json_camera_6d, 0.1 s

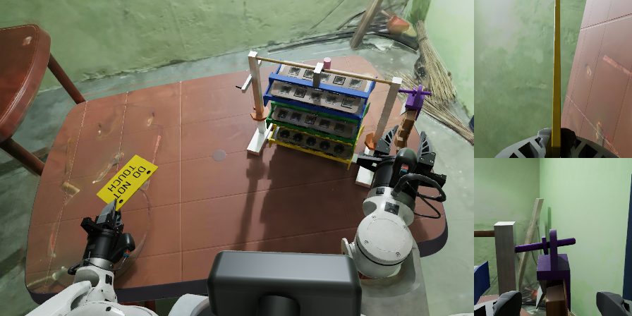R 331 -42 649, 43 -75 49, 89 29 -35, 45. L -313 118 842, 0 -74 67, 35 63 70, 4. Camera 851, -14 -55 -82
{"right": {"position": [0.331, -0.042, 0.649], "rotation": [-0.120, -0.590, -0.799, 0.893, 0.287, -0.346], "gripper": 0.045}, "left": {"position": [-0.313, 0.118, 0.842], "rotation": [0.938, -0.230, -0.259, 0.347, 0.628, 0.697], "gripper": 0.004}}

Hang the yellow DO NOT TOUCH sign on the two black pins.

{"right": {"position": [0.331, -0.042, 0.649], "rotation": [-0.120, -0.589, -0.799, 0.893, 0.287, -0.346], "gripper": 0.046}, "left": {"position": [-0.253, 0.102, 0.847], "rotation": [0.900, -0.255, -0.354, 0.425, 0.693, 0.583], "gripper": 0.000}}
